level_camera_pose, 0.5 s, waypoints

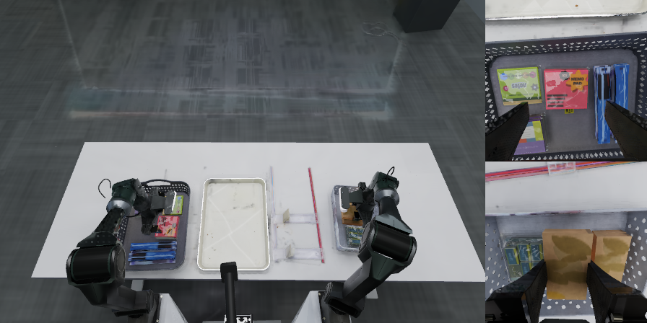R 403 945 383, -2 100 2, 12 -2 99, 46. L -298 916 352, 15 99 -1, -2 -1 -100, 89. Camera 1031, -1 84 54, 100 1 0
R601736346498600502512498599046 L425729338515599499498499400089

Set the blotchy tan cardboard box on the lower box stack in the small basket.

R606744346498600502509498600039 L425729338516599499498499400089
